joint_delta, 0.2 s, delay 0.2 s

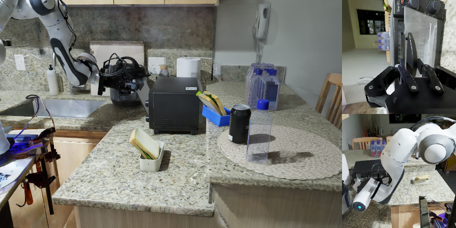R joints 70 49 -9 -97 -85 107 54, 511 479 176, 92 -34 -18, -18 3 -98, 34. Camera 516 -901 512, 12 94 -33, 99 -12 0

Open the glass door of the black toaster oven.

R498499503500500506500528
